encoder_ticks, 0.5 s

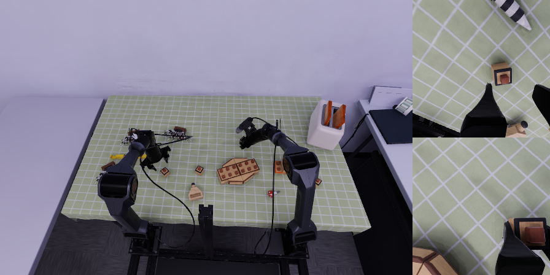R joints 11 119 -81 34 35 -59, 462 -133 40, 34 38 -86, 73 -69 -1, 31. L joints -2 92 -62 -5 61 -39, 296 269 90, 1 -8 -100, 62 -78 7, 53. Camera -195 18 1016, 57 4 -82, 3 -100 -2
2173,3400,1127,2440,2445,1372,31,2025,3100,1344,1991,2742,1610,53

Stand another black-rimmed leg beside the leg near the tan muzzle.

2245,3404,1123,2385,2396,1490,0,2036,3194,1306,1956,2777,1541,54
